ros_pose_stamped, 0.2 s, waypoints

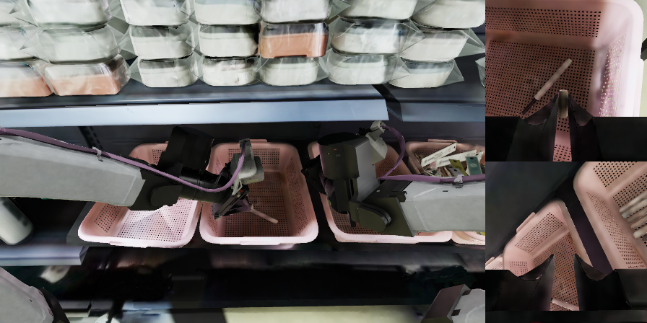R 337 -164 141, 94 -12 -31, -30 -73 -62, 23. L 262 -5 94, 23 -83 -51, -97 -16 -17, 12. Camera -94 5 532, 76 0 -65, -1 -100 -1
right_pose: {position: {x: 0.3375, y: -0.1644, z: 0.1406}, orientation: {x: -0.740, y: 0.330, z: -0.561, w: 0.168}}
right_gripper: {position: 0.0235}
left_pose: {position: {x: 0.2616, y: -0.0046, z: 0.0940}, orientation: {x: 0.636, y: -0.593, z: 0.421, w: 0.260}}
left_gripper: {position: 0.0116}

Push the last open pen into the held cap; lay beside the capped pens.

right_pose: {position: {x: 0.3326, y: -0.1251, z: 0.1237}, orientation: {x: -0.790, y: 0.215, z: -0.548, w: 0.170}}
right_gripper: {position: 0.0242}
left_pose: {position: {x: 0.2554, y: 0.0114, z: 0.0800}, orientation: {x: 0.678, y: -0.553, z: 0.389, w: 0.289}}
left_gripper: {position: 0.0000}
